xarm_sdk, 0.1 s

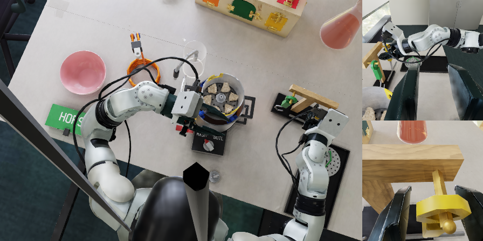R 409 -255 115, 91 -11 -39, -11 -99 2, 42. L 233 -10 266, 4 -99 -12, -100 -4 1, 28. Camera 87 24 936, 18 7 -98, 38 -92 0
right.set_servo_cartesian([409.1, -255.2, 115.0, 177.6, -66.7, -4.1])
right.set_gripper_position(436)
left.set_servo_cartesian([232.7, -9.5, 266.4, 177.2, -83.1, -85.0])
left.set_gripper_position(293)

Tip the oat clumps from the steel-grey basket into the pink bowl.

right.set_servo_cartesian([409.1, -255.2, 114.9, 177.6, -66.8, -4.2])
right.set_gripper_position(439)
left.set_servo_cartesian([234.8, -8.9, 266.0, 176.4, -82.9, -84.3])
left.set_gripper_position(303)
